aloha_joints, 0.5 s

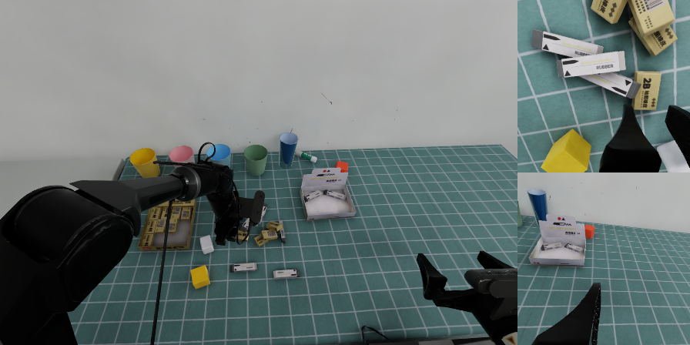R joints -5 1 0 -1 23 -7, 177 -318 177, 93 -10 -35, -5 -99 15, 100. L joints -28 113 -73 -6 49 77, 326 104 32, -3 -10 -99, -98 20 1, 38. Camera 25 49 603, 66 -3 -75, -3 -100 1
[-0.488, 1.980, -1.271, -0.110, 0.857, 1.336, 0.38, -0.083, 0.010, 0.008, -0.018, 0.395, -0.121, 1.00]

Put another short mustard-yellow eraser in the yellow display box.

[-0.490, 2.007, -1.237, -0.115, 0.784, 1.355, 0.38, -0.083, 0.010, 0.008, -0.018, 0.395, -0.121, 1.00]
